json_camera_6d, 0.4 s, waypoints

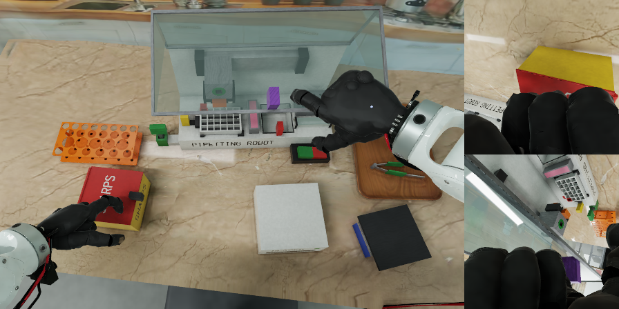R 144 -67 530, -38 21 90, 46 89 -2, 62, tips -47 -100 188, -28 -184 208, -24 -119 108, -11 -113 98, 0 -120 88. L -245 156 639, 66 48 58, -24 -59 77, 62, tips -65 115 201, -51 186 198, -32 128 106, -16 126 95, -5 130 83. Camera 777, 1 -41 -91
{"right": {"position": [0.144, -0.067, 0.530], "rotation": [0.805, -0.408, 0.430, 0.458, 0.889, -0.015], "gripper": 0.062, "thumb": [-0.047, -0.100, 0.188], "index": [-0.028, -0.184, 0.208], "middle": [-0.024, -0.119, 0.108], "ring": [-0.011, -0.113, 0.098], "little": [0.000, -0.120, 0.088]}, "left": {"position": [-0.245, 0.156, 0.639], "rotation": [-0.711, 0.647, 0.274, -0.243, -0.593, 0.768], "gripper": 0.062, "thumb": [-0.065, 0.115, 0.201], "index": [-0.051, 0.186, 0.198], "middle": [-0.032, 0.128, 0.106], "ring": [-0.016, 0.126, 0.095], "little": [-0.005, 0.130, 0.083]}}

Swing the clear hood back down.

{"right": {"position": [0.147, -0.029, 0.578], "rotation": [0.811, -0.395, 0.432, 0.453, 0.891, -0.037], "gripper": 0.064, "thumb": [-0.047, -0.100, 0.188], "index": [-0.028, -0.184, 0.208], "middle": [-0.024, -0.119, 0.108], "ring": [-0.011, -0.113, 0.098], "little": [0.000, -0.120, 0.088]}, "left": {"position": [-0.245, 0.156, 0.639], "rotation": [-0.711, 0.647, 0.275, -0.242, -0.593, 0.768], "gripper": 0.064, "thumb": [-0.064, 0.115, 0.201], "index": [-0.050, 0.185, 0.198], "middle": [-0.032, 0.128, 0.106], "ring": [-0.016, 0.126, 0.095], "little": [-0.005, 0.130, 0.083]}}
